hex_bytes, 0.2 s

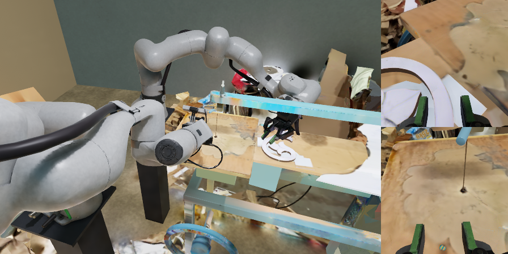R 31 548 765, 25 45 86, 96 1 -28, 38. L 335 632 852, -69 47 -54, -62 0 79, 33. Camera 652, 0 56 83, 100 0 0

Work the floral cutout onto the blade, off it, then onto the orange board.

8008008008008008008D87FC8067FC7F87EC7FDA83
